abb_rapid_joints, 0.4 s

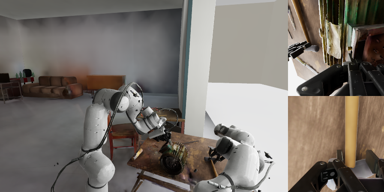R joints -16 70 24 -48 3 102 -22, 737 -259 43, -19 44 -88, -22 85 47, 46. L joints -20 6 2 -130 -55 151 24, 572 68 222, 27 -50 -82, 3 86 -52, 5. Camera -499 -203 840, 89 41 -22, 42 -91 0
T_ROB_R: MoveAbsJ [-16.1,70.1,24.1,-47.6,2.5,101.7,-22.4], vmax, fine, tool0;
T_ROB_R: g_MoveTo 46.2;
T_ROB_L: MoveAbsJ [-20.5,5.6,2.4,-129.5,-55.1,150.6,23.6], vmax, fine, tool0;
T_ROB_L: g_MoveTo 4.5;

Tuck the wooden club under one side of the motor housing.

T_ROB_R: MoveAbsJ [-17.0,70.1,24.4,-49.0,2.5,103.5,-22.3], vmax, fine, tool0;
T_ROB_R: g_MoveTo 45.9;
T_ROB_L: MoveAbsJ [-27.0,6.2,1.9,-127.5,-25.1,155.1,-7.7], vmax, fine, tool0;
T_ROB_L: g_MoveTo 0.4;
